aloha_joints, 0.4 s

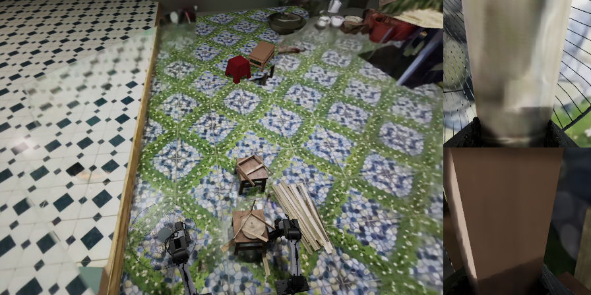R joints -9 159 81 -33 -50 -13, 328 -230 107, -11 78 -62, -15 -63 -77, 35. L joints 10 145 84 -28 0 -3, 404 380 132, 1 0 -100, 21 -98 1, 44. Camera -8 147 1897, 59 -9 -81, -14 -99 0
[0.176, 2.532, 1.461, -0.481, -0.002, -0.044, 0.47, -0.151, 2.770, 1.418, -0.572, -0.865, -0.227, 0.37]

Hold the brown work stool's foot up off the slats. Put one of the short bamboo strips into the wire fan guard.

[0.253, 2.720, 1.810, -0.669, -0.001, -0.025, 0.00, -0.152, 2.768, 1.422, -0.581, -0.973, -0.218, 0.00]
